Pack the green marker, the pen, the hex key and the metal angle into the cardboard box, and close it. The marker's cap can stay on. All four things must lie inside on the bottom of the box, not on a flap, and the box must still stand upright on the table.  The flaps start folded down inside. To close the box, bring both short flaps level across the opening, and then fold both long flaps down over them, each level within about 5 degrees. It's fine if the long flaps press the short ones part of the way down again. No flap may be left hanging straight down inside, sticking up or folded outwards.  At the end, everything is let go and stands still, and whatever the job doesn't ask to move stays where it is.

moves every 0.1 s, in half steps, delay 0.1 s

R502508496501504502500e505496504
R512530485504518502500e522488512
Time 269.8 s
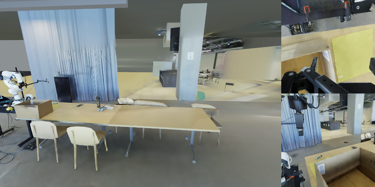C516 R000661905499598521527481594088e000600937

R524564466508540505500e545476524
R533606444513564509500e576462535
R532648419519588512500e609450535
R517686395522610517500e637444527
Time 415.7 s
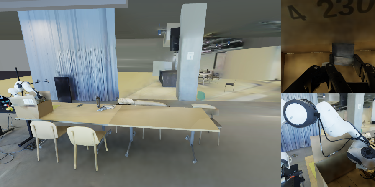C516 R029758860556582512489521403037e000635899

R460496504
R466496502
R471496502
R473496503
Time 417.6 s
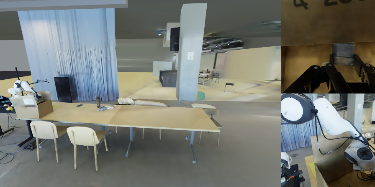C516 R023758861556582511489521403037e000631898

R501544497
R502538496
R503534493
R502534492
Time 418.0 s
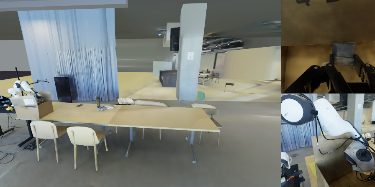C516 R023759862556582511489521403037e000631897

R502536492
R502536492
R502536492
R503532493
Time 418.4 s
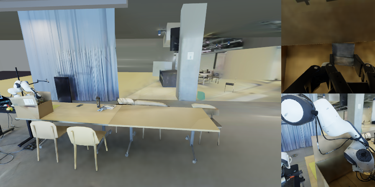C516 R022760862556582511489521403037e000632897

R503524493
R504514495
R505502497
R504494500
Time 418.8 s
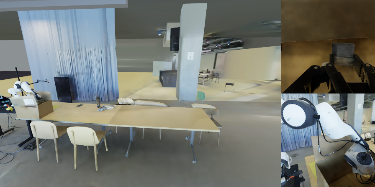C516 R023764861556582511489521403037e000635896

R501492502
R499494503
R495496503
R495498503
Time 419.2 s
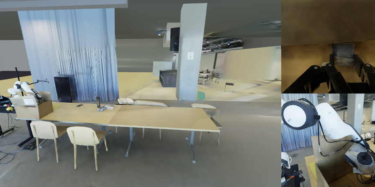C516 R024763860556582511489521403037e000635896

R495498503
R495498503
R495498503
R495498503
R495498503
R495498503
R495498503
R494498501
R494498501
R494498501
R496498500
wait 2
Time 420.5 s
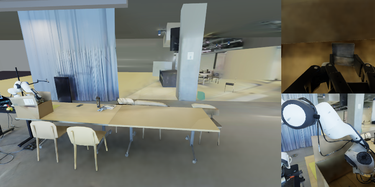C516 R023763861556582511489521403037e000635896

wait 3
R514502496
R527504497
R536504497
R545504496
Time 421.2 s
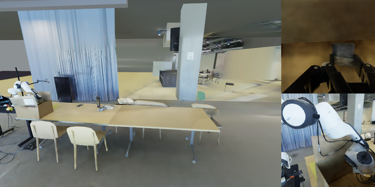C516 R023763861556582511490520403037e000635897

R540506496
R534512498
R528516499
R524518497
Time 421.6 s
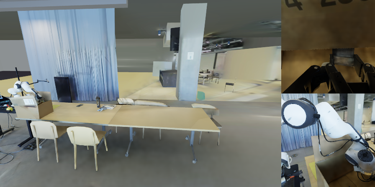C516 R025761861556582510489520403037e000635897

R524518497
R522516498
R522514498
R518508498
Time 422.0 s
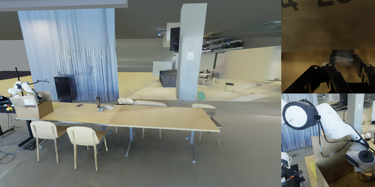C516 R027763860555582511489521403037e000637897

R513502499
R506498499
R501494497
R497494499
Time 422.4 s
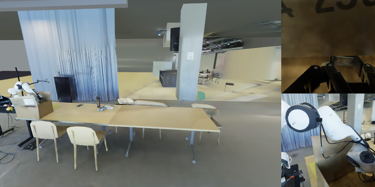C516 R029764860556582511489520403037e000639898

R496496500
R494498501
R495498503
R495498503
R495498503
R495498503
R494498501
R494498501
R494498501
R494498501
R496496500
R497496502
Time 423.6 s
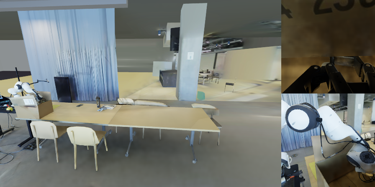C516 R029764860556582511489520403037e000639898

R498494501
R498496501
R499496503
hold
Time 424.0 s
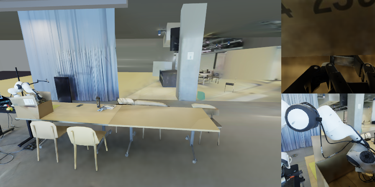C516 R028764860556582511489520403037e000638898

hold
hold
hold
hold
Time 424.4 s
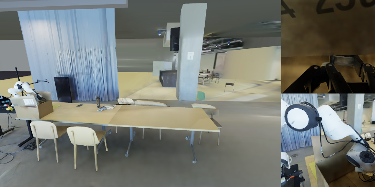C516 R028763860556582511489521403037e000638898

hold
R499490498
R497478499
R491468501
R486460504
R477462505499502503490
R473468505500500504490
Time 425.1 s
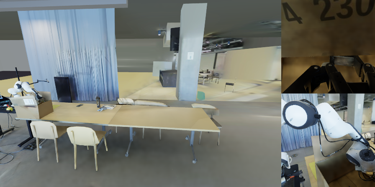C516 R028759860556582511489520403037e000635898

R464474506501500506490
R455480504501500509490
R447480505501500509490
R442476506501500509490
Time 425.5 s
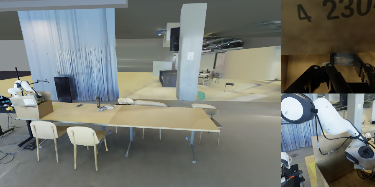C516 R023756861554583512489521403037e000629899

R438468506502500511490
R436464507502500511490
R438458506502500511490
R438454506499500510490
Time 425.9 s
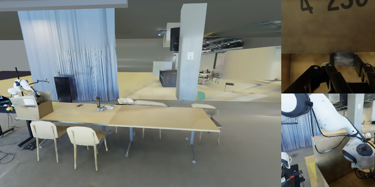C516 R015752862551585513489521403037e000623901

R442450506499500510490
R445446506499500510490
R450442507499500510490
R453440508499500510490
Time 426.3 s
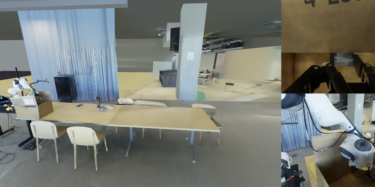C516 R007746863547587514489521403037e000616903

R458438508499500510490
R462436507498500508490
R467434507499500506490
R471432506498502504490
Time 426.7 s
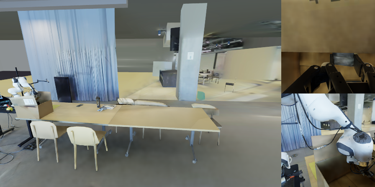C516 R001739864543589515489521403037e000609907

R475430506498502504490
R480428506
R484426505495502503490
R489424505495500503490
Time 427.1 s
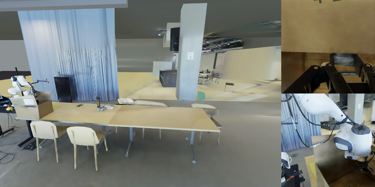C516 R000730864541590514489520403037e000604910

R493424504
R498422504497502502490
R504420502498502504490
R510416501
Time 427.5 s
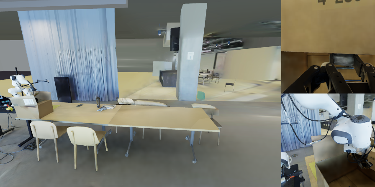C516 R000721865539591513489519402037e000599913

R521410499497502502490
R529402498496502500490
R549394495492502498490
R566386492492502498490
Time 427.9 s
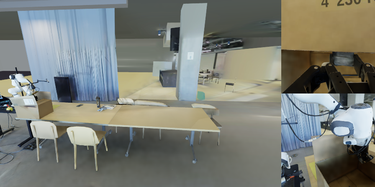C516 R000709865538592512489517402037e000596915

R590384489491502496490
R606384485492502495490
R626392483492502495490
R640402478491502496490
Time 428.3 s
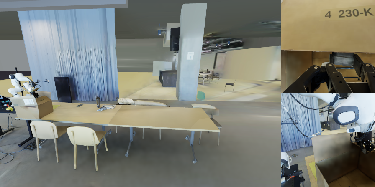C516 R004693865538592509489514402037e000596916

R658426474491502496490
R671446471489502497490
R668472470489502497490
R661488470489502497490
